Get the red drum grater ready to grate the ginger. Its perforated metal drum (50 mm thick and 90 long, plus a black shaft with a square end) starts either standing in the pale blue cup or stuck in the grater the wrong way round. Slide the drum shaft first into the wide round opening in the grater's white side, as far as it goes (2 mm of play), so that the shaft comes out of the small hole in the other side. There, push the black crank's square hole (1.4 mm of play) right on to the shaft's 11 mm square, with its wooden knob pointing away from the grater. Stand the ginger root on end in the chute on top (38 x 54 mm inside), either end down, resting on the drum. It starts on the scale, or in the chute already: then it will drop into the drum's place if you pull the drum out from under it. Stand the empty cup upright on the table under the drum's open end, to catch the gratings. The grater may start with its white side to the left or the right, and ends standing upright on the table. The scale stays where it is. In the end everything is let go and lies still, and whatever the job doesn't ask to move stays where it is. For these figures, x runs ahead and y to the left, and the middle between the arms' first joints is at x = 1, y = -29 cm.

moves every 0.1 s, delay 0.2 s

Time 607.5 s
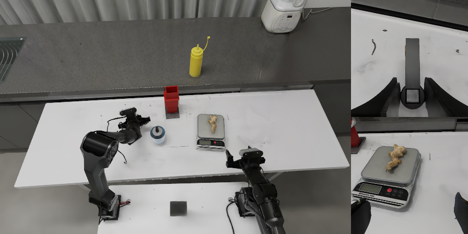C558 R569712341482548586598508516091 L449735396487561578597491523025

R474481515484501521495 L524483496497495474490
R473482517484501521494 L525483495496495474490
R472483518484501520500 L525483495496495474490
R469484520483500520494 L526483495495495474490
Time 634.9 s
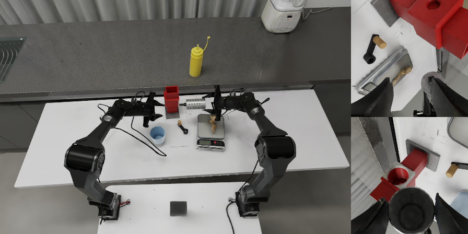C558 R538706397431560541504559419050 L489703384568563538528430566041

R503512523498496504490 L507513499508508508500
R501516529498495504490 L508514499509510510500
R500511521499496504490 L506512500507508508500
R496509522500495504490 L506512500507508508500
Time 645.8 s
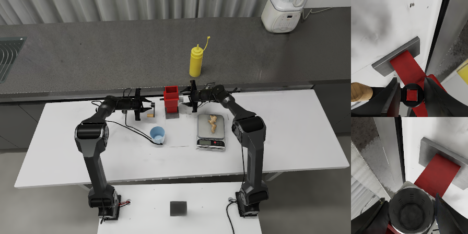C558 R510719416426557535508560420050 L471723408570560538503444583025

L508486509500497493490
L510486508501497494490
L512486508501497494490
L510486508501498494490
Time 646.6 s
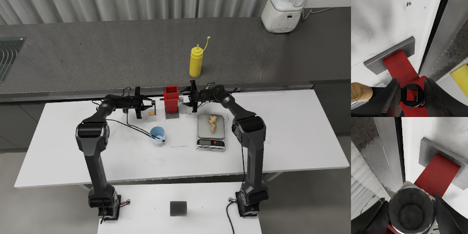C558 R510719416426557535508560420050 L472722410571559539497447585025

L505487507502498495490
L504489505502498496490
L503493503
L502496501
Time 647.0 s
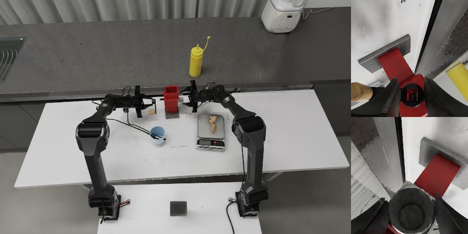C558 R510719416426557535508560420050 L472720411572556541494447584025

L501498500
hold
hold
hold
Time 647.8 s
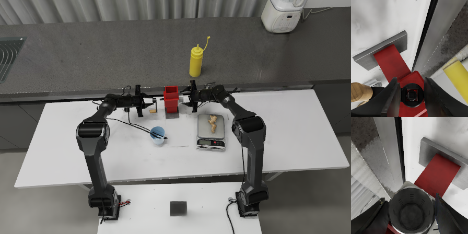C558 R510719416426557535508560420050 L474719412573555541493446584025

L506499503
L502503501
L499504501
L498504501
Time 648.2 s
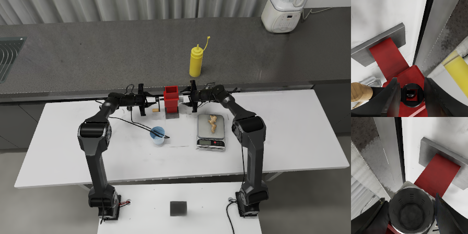C558 R510719416426557535508560420050 L477718412573554541494445583025

L498504501
L498504501
L500503501
L503503501
L505502501
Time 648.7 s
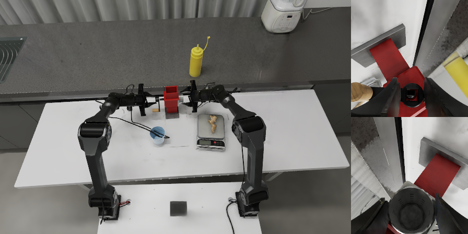C558 R510719416426557535508560420050 L477718412573555541494445584025

L506501501
L508500501
L510499501
L509499500
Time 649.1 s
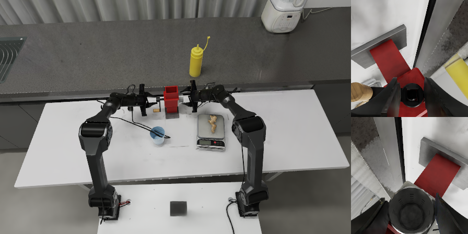C558 R510719416426557535508560420050 L478719413572556541494446584025

L508499501
L508499501
L507499502
L507499502
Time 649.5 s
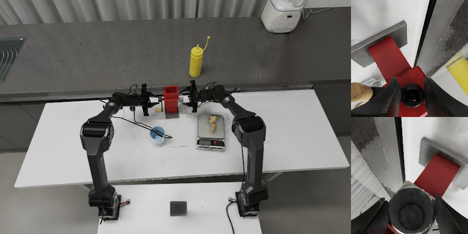C558 R509719416426557535508560420050 L481719413572556541495446584025

L508499502
L507499502
L505499501
L505498500
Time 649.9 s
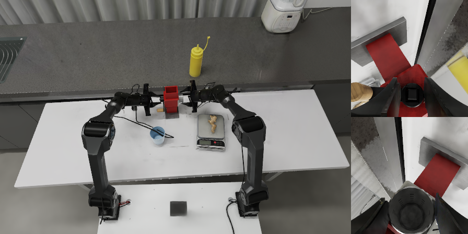C558 R509719416426557535508560420050 L483719413572556541495446584025

L504499500
L505499500
L505498500
L505499500
L504499500
L504498500
L504499500
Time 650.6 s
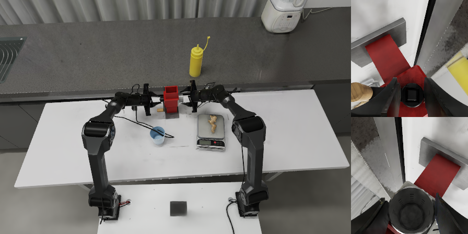C558 R509719416426557535508560420050 L483719413572556541494446584025

L504498500
L503499499
L503499499
L502499499
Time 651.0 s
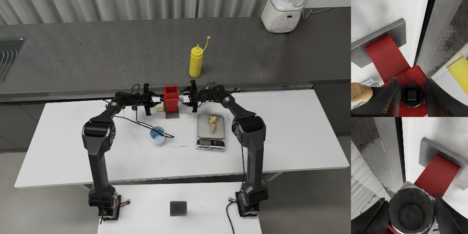C558 R510719416426557535508560420050 L483719414572556541494445584025

L502499499
L502499499
L502499499
L502499499
L502499499
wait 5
L501499499500500500523
L501499499500500500523
L501499500500500500519
L494502500
L494502500
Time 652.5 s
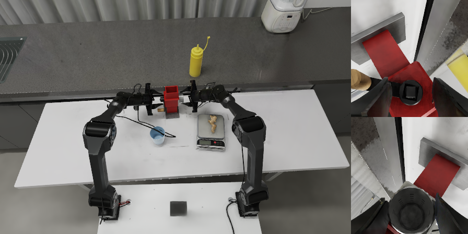C558 R510719416426557535508560420050 L485718414572555541494445583046

L494502500
L495502500
L484494493
L473486487
R500500500500500500523 L465480484
R501500500500500500523 L459478486
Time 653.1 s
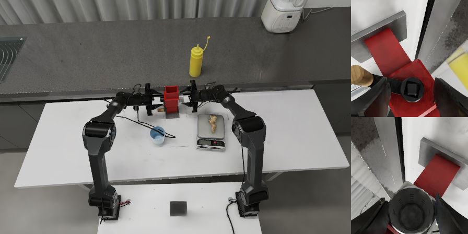C558 R509719416426557535508560420050 L484717411574555539495446584047

R513492495500501500519 L468488492
R530484494501503499500 L480497497
R530485495501503499500 L488504501
R529487491503500497500 L490506503
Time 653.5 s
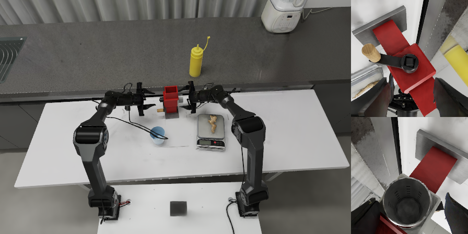C558 R508716412424556532510559420072 L476709407574554540495445584047

R526491486505498494500 L490505503499497501500
R516495477510493490505 L490505504499497501500
R507497474513490488505 L492505503
R501501474516487487505 L495504503
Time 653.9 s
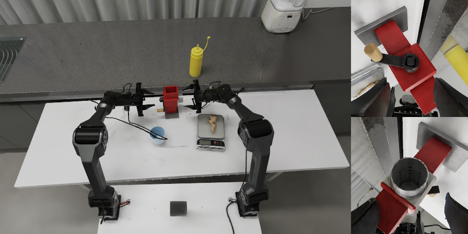C558 R513710408424556532513562423073 L476710406574555540495446584047

R497503476517487486500 L497503502
R497505480517487486500 L498502502
R497507484517488486500 L498502502
R498508487518488486506 L499502501
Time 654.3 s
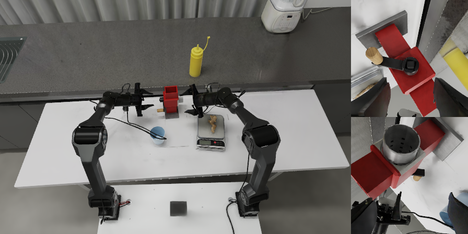C558 R510706397424558528532572438078 L474710407573555540494446584047

R498509489518489486506
R498510491518488486506
R498511492518488487500
R497512494518488487505
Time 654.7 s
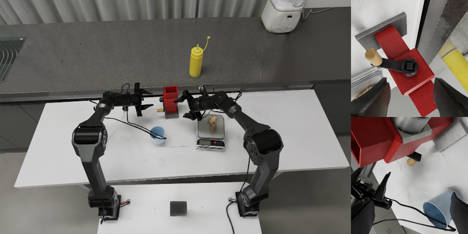C558 R505704388425561525551578463085 L474710407573555541494446584047

R497513496519488487500
R497513498519488487500
R497514500519488487500
R497514501519488487506
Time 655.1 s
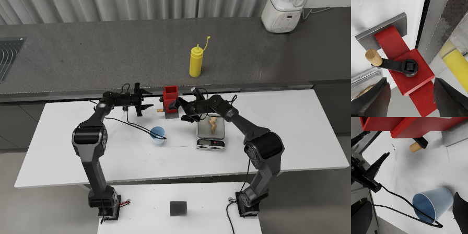C558 R501704382426563523562578486090 L474710407573555541494446584047

R497515502519488487506
R497516503520488487505
R496516504520489488500
R496516505520488488500
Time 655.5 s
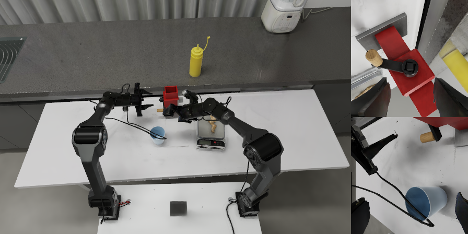C558 R495705377428566521569571516096 L474711407573555541494446584047

R496516507520488488500
R496518508520488488500
R496519509521488488500
R495521509521488488500
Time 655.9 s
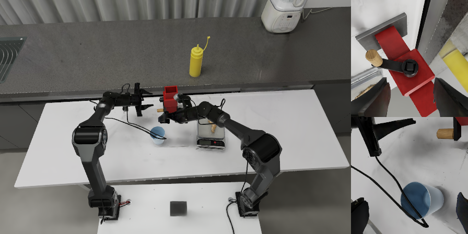C558 R491706373429567520569561539097 L474711407573555541494446584047

R495523510520488487500
R495524509520488487500
R496524510520488487500
R495522511521488488500
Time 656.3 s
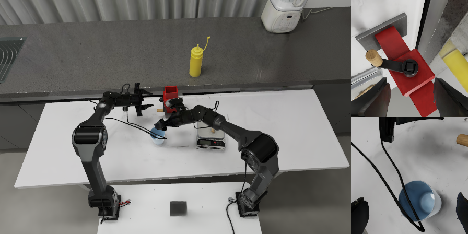C558 R486709369431570519562544565097 L474711407573555541494446584047

R495523511521488488500
R495522511520488489500
R497521512519490490500
R498519513517492492500
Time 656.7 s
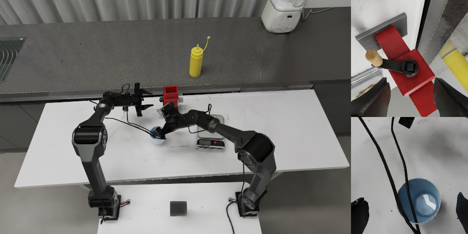C558 R483712367433572519552528580097 L474711407573555541494446584047

R502516516512497494500
R504516516511499494500
R504517515510499494500
R503517514512497494500
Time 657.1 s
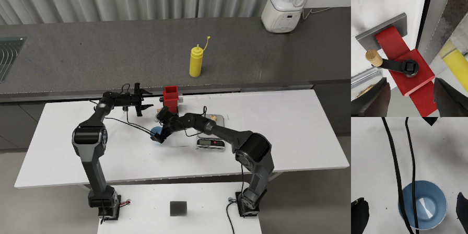C558 R480714365434573518542515589097 L474711407573555541494446584047

R502518514512497494500
R503518514512497494500
R504516516509500495500
R506514517507502496500
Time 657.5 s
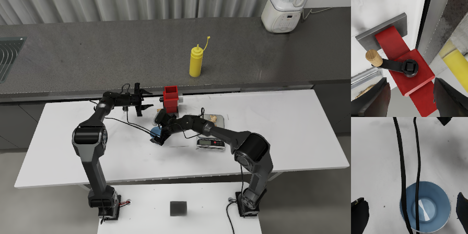C558 R479715363435574519535508593097 L474711407573555541494446584047

R507513519506504497500
R507512519506504497500
R507512519506504497500
R507512519505504497500
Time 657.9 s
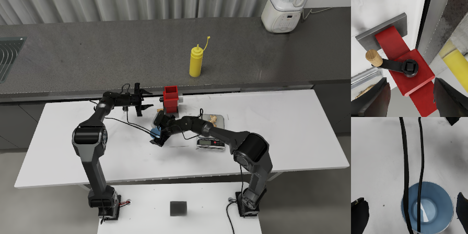C558 R478716362435574518533505594097 L474711407573555541494446584047

R506509516504504498500
R505505511503503499500
R504501508502503500500
R503500506
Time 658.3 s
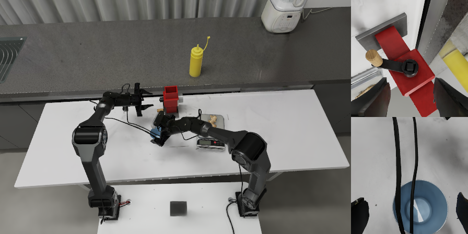C558 R479719365437575522534501594097 L474711407573555541494446584047

R501499503
hold
hold
hold
